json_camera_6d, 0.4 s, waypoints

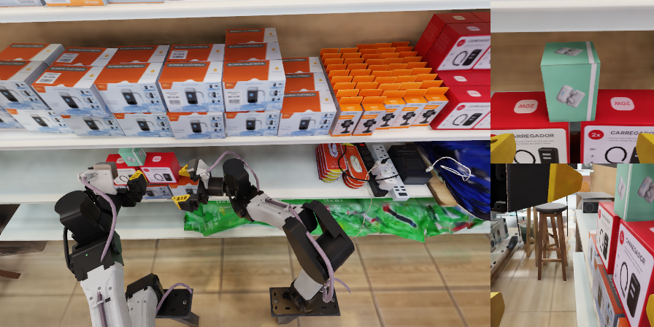R -196 66 691, -100 -2 4, 4 -79 62, 85. L -338 31 644, -1 -69 72, 100 -2 0, 73. Camera 748, -1 -62 -78
{"right": {"position": [-0.196, 0.066, 0.691], "rotation": [-0.014, -0.617, -0.787, 0.041, -0.787, 0.616], "gripper": 0.085}, "left": {"position": [-0.338, 0.031, 0.644], "rotation": [-0.018, -0.725, -0.689, 1.000, -0.021, -0.005], "gripper": 0.073}}

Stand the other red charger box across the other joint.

{"right": {"position": [-0.196, 0.066, 0.691], "rotation": [-0.013, -0.619, -0.785, 0.041, -0.785, 0.618], "gripper": 0.085}, "left": {"position": [-0.338, 0.029, 0.639], "rotation": [-0.007, -0.713, -0.701, 1.000, -0.015, 0.004], "gripper": 0.074}}
